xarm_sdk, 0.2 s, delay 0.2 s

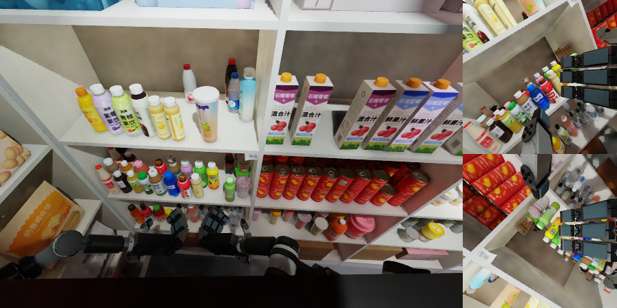R 382 -18 190, 94 -33 -7, -33 -94 4, 55, tips -111 -60 135, -117 -122 136, -92 -141 137, -69 -161 129. L 387 278 187, 97 25 -8, 25 -97 0, 54, tips -110 61 134, -116 122 135, -92 142 135, -67 160 128. Base. Camera 40 0 951, 68 -1 -74, -1 -100 0
right.set_servo_cartesian([382.4, -18.0, 189.5, 151.9, -85.5, 8.9])
right.set_gripper_position(408)
right.move_thumb(-111.0, -59.7, 134.7)
right.move_index(-116.8, -121.7, 136.3)
right.move_middle(-92.0, -140.8, 136.6)
right.move_ring(-69.2, -160.6, 129.1)
left.set_servo_cartesian([387.4, 278.2, 187.0, 179.7, -85.3, 14.6])
left.set_gripper_position(401)
left.move_thumb(-110.3, 61.0, 134.3)
left.move_index(-116.4, 122.5, 135.4)
left.move_middle(-92.0, 142.0, 135.3)
left.move_ring(-67.4, 159.5, 128.0)
base.move(0.0, 0.0, 0.0)

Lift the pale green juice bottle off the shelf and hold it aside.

right.set_servo_cartesian([382.5, -18.2, 189.3, 152.1, -85.5, 8.7])
right.set_gripper_position(399)
right.move_thumb(-111.5, -59.4, 134.9)
right.move_index(-116.5, -121.3, 136.2)
right.move_middle(-91.7, -140.3, 136.5)
right.move_ring(-68.8, -160.1, 129.0)
left.set_servo_cartesian([387.5, 278.3, 187.1, 179.6, -85.3, 14.6])
left.set_gripper_position(392)
left.move_index(-116.1, 122.1, 135.4)
left.move_middle(-91.6, 141.4, 135.2)
left.move_ring(-67.0, 159.0, 128.0)
base.move(19.2, -2.3, 0.7)
